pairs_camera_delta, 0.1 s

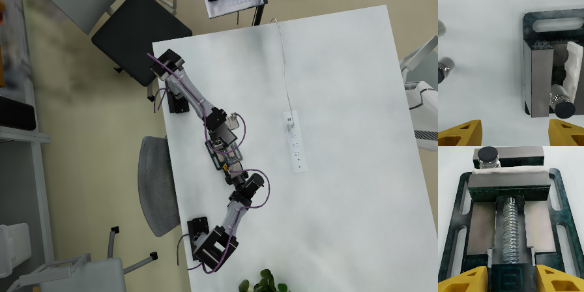R 52 82 1212, -34 -70 62, 92 -40 5, 29. L -13 -67 1168, 1 9 100, 36 93 -9, 41. Camera 1262, 0 -7 -100

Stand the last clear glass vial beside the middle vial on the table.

R: position x=+0 y=+0 z=+0 rotation rx=+0.1 ry=+0.0 rz=+0.0 grip=-10 | L: position x=+3 y=+48 z=+10 rotation rx=+1.9 ry=-2.2 rz=-2.9 grip=+1
